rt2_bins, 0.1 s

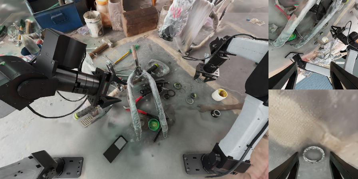R 417 -403 13, -1 1 -100, -34 -94 0, 55. L 228 42 226, 13 -75 -65, 74 -36 57, 57. Camera 56 0 551, 48 -2 -88, -2 -100 1

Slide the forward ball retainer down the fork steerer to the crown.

0 128 128 129 128 128 128 125 128 128 128 128 128 128 107
